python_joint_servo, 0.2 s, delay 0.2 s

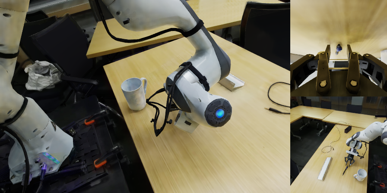R joints -1 42 -21 -118 75 110 22, 521 -22 18, 15 78 -61, -98 19 1, 36. Camera 255 -492 556, 19 72 -66, 90 -40 -18
arm.servo_j([-0.013, 0.738, -0.375, -2.052, 1.315, 1.920, 0.378])
arm.gripper.move(0.036)

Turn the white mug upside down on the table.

arm.servo_j([-0.004, 0.669, -0.390, -2.092, 1.284, 1.909, 0.405])
arm.gripper.move(0.040)
